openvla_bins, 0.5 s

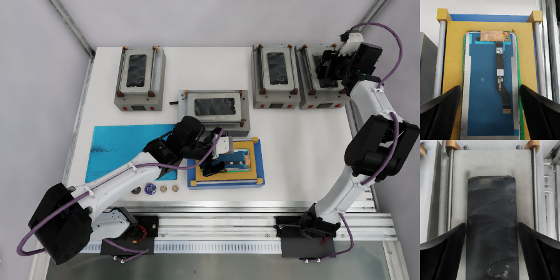R 455 -278 866, -2 -60 80, 100 -5 -1, 68. L 46 60 735, 87 16 47, 4 93 -38, 75. Camera 844, 0 -34 -94

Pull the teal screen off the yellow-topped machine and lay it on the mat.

128 132 127 120 128 129 187 128 128 129 129 126 128 179
